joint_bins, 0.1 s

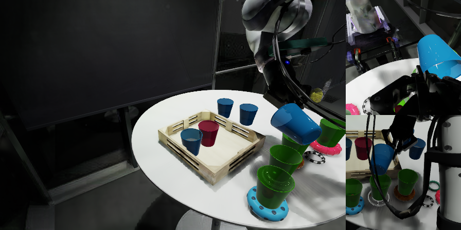R joints 18 36 -23 -90 25 70 16, 468 82 209, -73 30 -61, 41 91 -4, 5. Camera 286 563 448, 76 -42 -49, -51 -86 -4

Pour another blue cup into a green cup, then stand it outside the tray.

128 124 126 125 125 137 126 0
